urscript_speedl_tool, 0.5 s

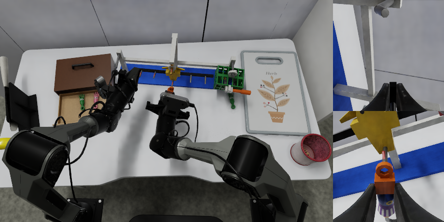R -22 727 374, 4 33 94, 94 30 -15, 19. L -135 681 442, 34 18 92, -2 -98 20, 7. Camera 844, -4 92 40, 100 4 0

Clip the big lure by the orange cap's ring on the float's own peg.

speedl(in_tool([0.006, 0.000, 0.017, 0.00, 0.00, 0.00]), a=5) # right
rq_move(255) # right
speedl(in_tool([0.000, 0.000, 0.000, 0.00, 0.00, 0.00]), a=5) # left
rq_move(255) # left
